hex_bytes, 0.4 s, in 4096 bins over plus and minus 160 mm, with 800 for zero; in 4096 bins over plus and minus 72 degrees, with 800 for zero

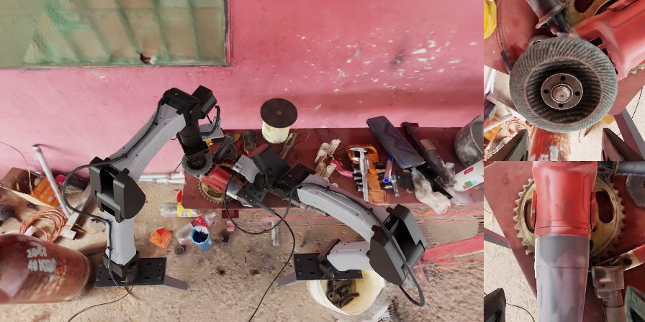R 26 790 329, -50 82 27, 48 1 87, 81. L -137 749 420, -3 100 3, 46 4 -89, 49. Camera 914, 2 89 46, 100 -2 0

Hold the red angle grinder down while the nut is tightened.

done
